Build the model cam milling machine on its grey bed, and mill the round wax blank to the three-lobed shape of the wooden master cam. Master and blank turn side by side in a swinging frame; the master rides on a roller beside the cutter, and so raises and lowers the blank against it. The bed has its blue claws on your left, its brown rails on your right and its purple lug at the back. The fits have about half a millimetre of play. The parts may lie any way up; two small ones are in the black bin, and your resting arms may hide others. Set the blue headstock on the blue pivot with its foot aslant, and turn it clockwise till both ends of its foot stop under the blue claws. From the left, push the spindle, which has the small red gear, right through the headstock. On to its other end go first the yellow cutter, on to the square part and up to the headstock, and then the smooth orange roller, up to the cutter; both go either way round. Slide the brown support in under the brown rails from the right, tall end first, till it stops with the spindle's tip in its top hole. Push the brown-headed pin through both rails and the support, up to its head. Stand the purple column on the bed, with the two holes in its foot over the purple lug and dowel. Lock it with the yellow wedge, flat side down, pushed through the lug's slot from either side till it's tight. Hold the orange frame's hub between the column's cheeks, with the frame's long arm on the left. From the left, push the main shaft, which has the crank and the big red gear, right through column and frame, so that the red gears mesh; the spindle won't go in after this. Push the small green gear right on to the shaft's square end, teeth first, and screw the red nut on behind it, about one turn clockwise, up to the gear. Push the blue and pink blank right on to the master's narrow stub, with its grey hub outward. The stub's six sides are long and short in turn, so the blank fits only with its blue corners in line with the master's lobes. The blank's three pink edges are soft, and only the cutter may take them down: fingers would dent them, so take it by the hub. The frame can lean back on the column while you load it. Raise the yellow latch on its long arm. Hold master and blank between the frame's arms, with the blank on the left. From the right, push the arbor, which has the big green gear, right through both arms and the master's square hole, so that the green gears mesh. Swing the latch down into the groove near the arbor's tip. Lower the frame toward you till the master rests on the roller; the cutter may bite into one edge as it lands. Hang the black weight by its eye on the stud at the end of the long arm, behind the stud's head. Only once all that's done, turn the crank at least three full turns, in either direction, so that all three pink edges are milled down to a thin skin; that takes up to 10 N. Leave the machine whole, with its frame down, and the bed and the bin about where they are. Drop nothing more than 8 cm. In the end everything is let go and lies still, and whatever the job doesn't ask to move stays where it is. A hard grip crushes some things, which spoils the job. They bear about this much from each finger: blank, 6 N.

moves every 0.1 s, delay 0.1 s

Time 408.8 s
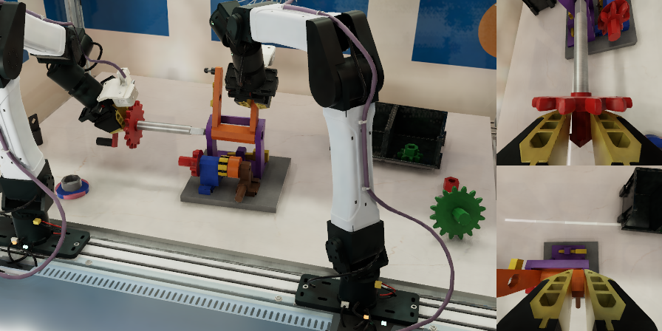C531 R502648551510586551598501479012 L435663558564575517482536408022

L502497501504499501490
L502497501504499501490
L502497501504499501490
L502497501503499500490
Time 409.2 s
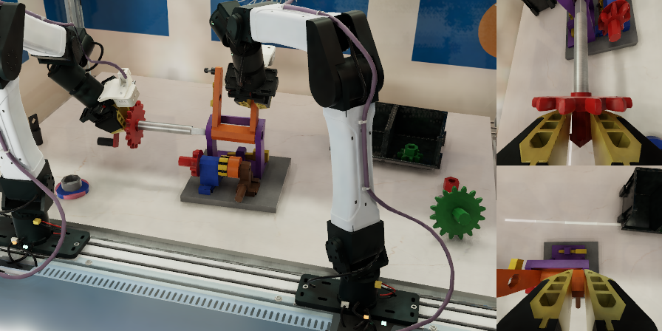C531 R502648551510586551598501479012 L435663557564575518483537409022

L502498502
L502499502
L502499502
L502499502
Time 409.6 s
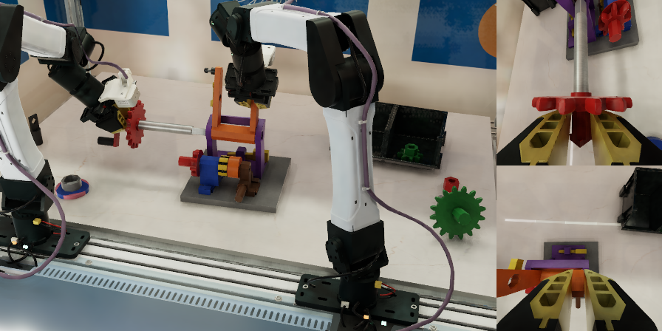C531 R502648551510586551598501479012 L436663557564575519483538409022

L502499502
L502499502
L503499501
L503499501
L504499500
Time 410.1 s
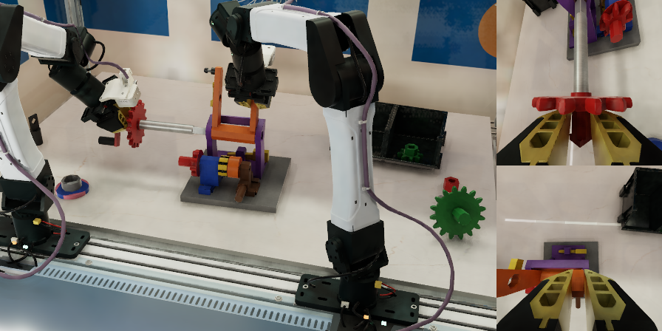C531 R502648551510586551598501479012 L436662557564574520483539409022

L505500499
L507500499
L508500499
L505500500
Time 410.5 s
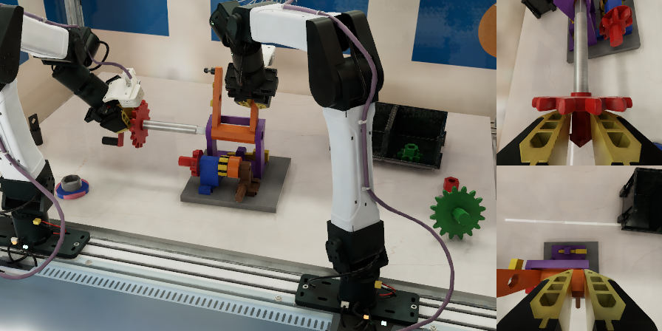C531 R502648551510586551598501479012 L439662557564574519483539409022

L505500500
L505500500
L506500500
L506500500
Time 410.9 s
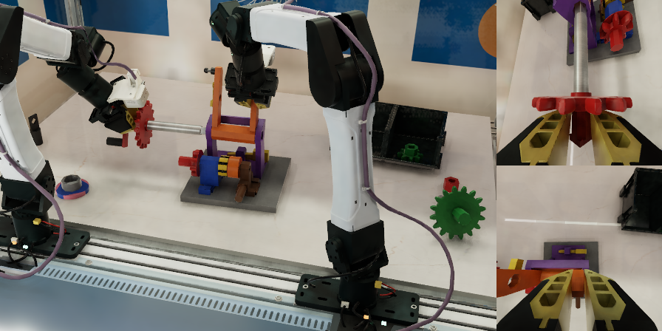C531 R502648551510586551598501479012 L441662556565574519483538409022

L506500500
L505500500
L506500500
L506500499
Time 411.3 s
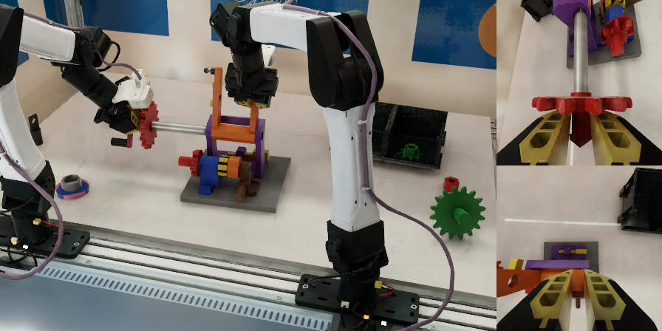C531 R502648551510586551598501479012 L443662556565574519483538409022

L506500500
L506500499
L507500499
L507500499
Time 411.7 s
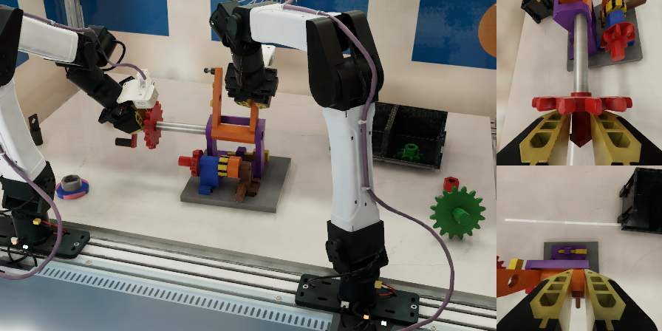C531 R502648551510586551598501479012 L446662555565574519483539409022

L505500499
L505500499500500500490
L506499499
L508499499500501499490
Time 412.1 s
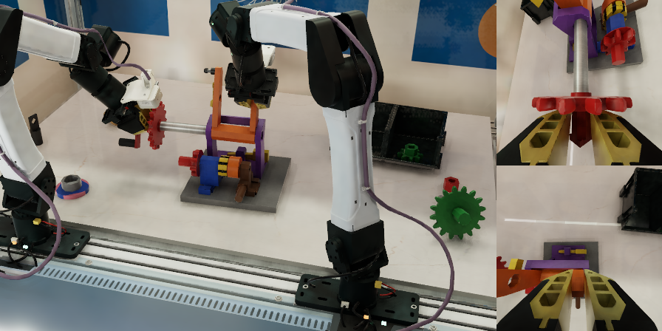C531 R502648551510586551598500479012 L447662555564574519483538409022

L509499499
L509499499
L510499498
L510499498
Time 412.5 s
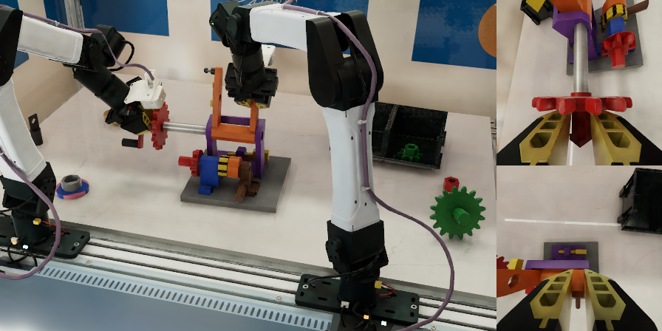C531 R502648551510586551598500479012 L450662554564574520483538409022

L511499498
L512499498
L511499499
L512499499
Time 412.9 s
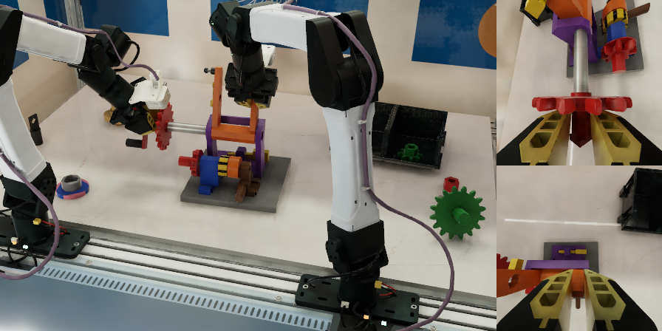C531 R502648551510586551598500479012 L452662554564574520484538409022

L512499498
L513499499501502498490
L514499499501502498490
L515499498500502498490
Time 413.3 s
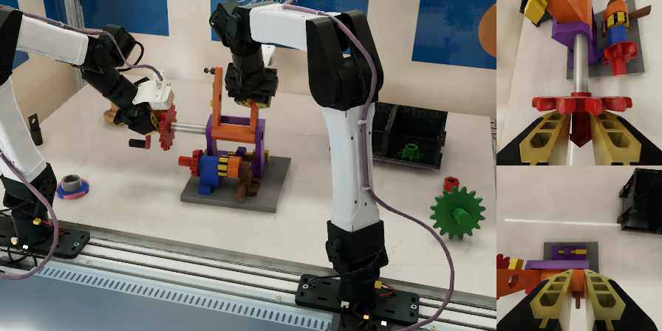C531 R502648551510586551598500479012 L453662553563575520484539409022

L500500500500500500490
L500500500
hold
hold
hold
hold
L500500500
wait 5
L503499500
L506498499500502498490
L509498499500503497490
L512497499500504496490
L513496499500505495490
L516496498500505495490
L518496497500505496490
L519496497500505495490
L521496497500505495490
L521496497500505495490
L522496497500505495490
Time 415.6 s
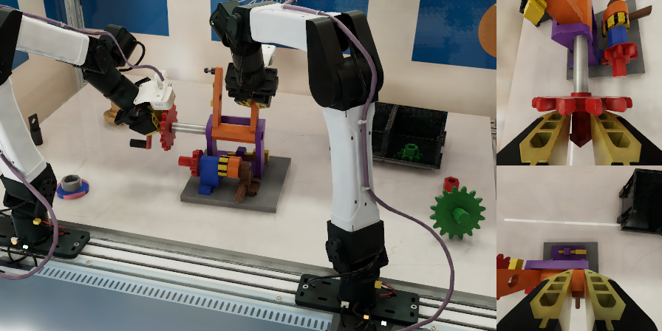C531 R502648551510586551598500480012 L454662553563575521484539409022

L522496497500504495490
L521496497499504495490
L520497497499504495490
L519496497499504495490
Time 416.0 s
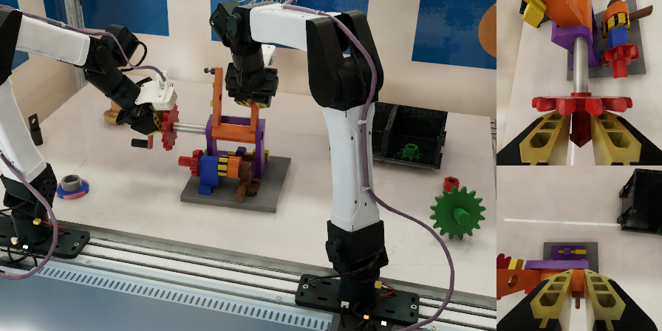C531 R502648551510586551598500480012 L454662553563575521483540410022

L519496497499504495490
L518497497499504495490
L517497497499504495490
L517496497499504495490
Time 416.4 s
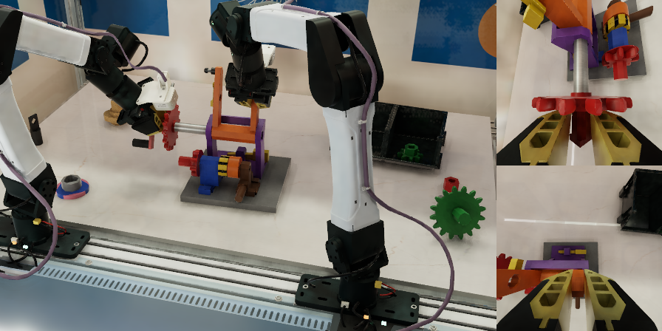C531 R502648551510586551598500480012 L455662553563575521483540410022

L517496497499504495490
L516497497498504495490
L516497497498504495490
L516496497499504495490
L515495496498505494490
L515494495498506493490
L517494495498506493490
L518494495498506493490
L519494495498506493490
L519494495498506493490
L519494495498506493490
L519494495498506493490
L519494495498506493490
L519494495498506493490
L519494495498506493490
L519494495498506493490
L518493495498506493490
L518493495498506493490
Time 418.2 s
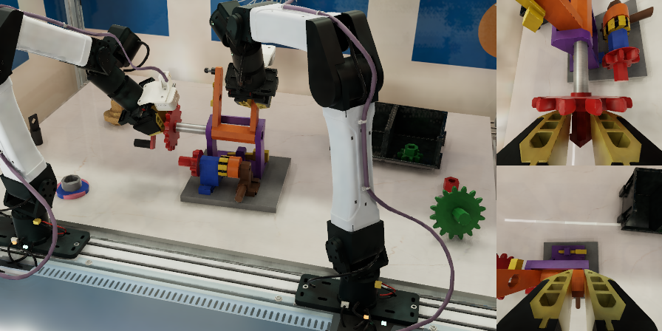C531 R502648551510586551598501479012 L456662553564574521483540410022

L515493495498505494490
L513493495498505495490
L512492495498504495490
L512493495498504495490
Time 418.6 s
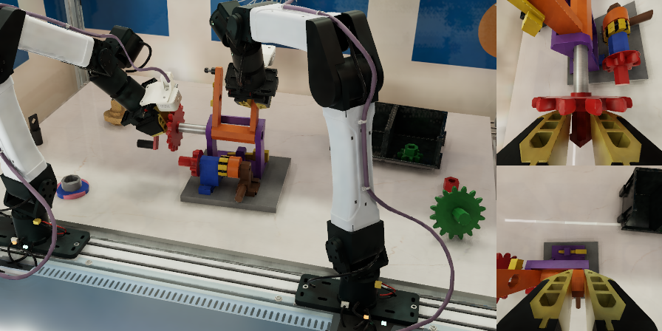C531 R502648551510586551598501479012 L457662553565574520482540410022

L511492495498504495490
R500501501498499501490 L511492495498504495490
R500501502496499501490 L511492495498504495490
R500501502497499501490 L511492495498504495490
R500501502497499501490 L511492495498504495490
R500501502497499501490 L508492496498504496490
R500501502497499501490 L508492496499504496490
R500501502497499501490 L507492496499503496490
